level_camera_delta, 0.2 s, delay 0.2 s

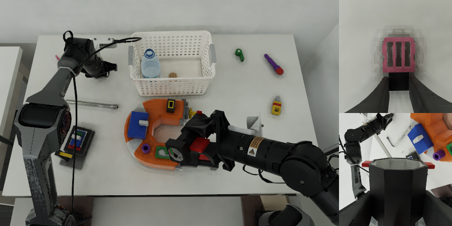R 62 552 181, -73 55 41, 28 78 -56, 50. L -238 835 496, 0 98 21, 100 0 -1, 21. Camera 856, 1 92 39, 100 -1 0

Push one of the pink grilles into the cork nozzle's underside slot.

R500500500500500500486 L525379479523523504488
